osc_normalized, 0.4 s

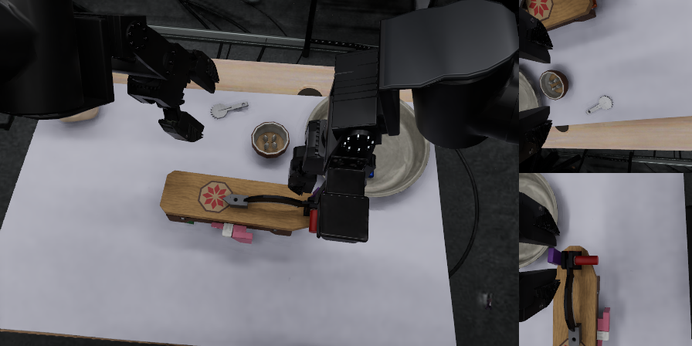R 400 -56 167, 1 0 -100, 4 100 1, 30. L 525 136 177, 22 -33 -92, 94 -19 29, 57. Camera 155 21 759, 41 3 -91, 7 -100 0

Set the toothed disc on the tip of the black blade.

[0.000, 0.000, 0.000, 0.000, 0.000, 0.000, 0.27, 0.125, 0.009, -0.008, 0.001, 0.105, 0.199, -0.40]
